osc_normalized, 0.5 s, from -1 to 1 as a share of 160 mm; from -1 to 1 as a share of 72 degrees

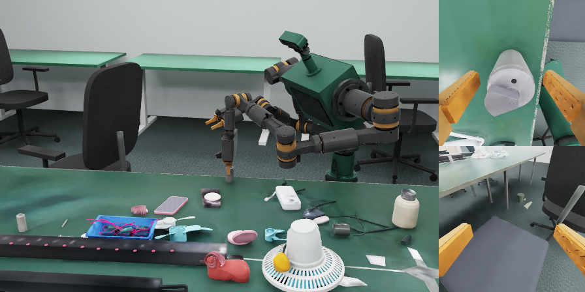R 357 -419 100, 94 1 -35, 2 -100 2, 72. L 431 29 56, 0 0 -100, -48 -88 0, 54. Camera 1070 1679 799, -32 -88 -34, -94 34 0

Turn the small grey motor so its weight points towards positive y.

[0.000, 0.000, 0.000, 0.000, 0.000, 0.000, -0.98, 0.000, -0.001, -0.019, 0.000, 0.001, 0.003, 0.64]
